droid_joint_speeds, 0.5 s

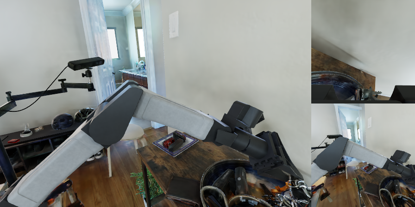R joints -13 145 115 -1 15 -53, 626 -228 79, 75 -44 -49, 13 -63 77, 32. Camera 194 -357 410, 41 86 -31, 89 -45 -8

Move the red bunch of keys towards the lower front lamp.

[-0.01, 0.13, 0.20, -0.06, -0.01, -0.01, 0.57]
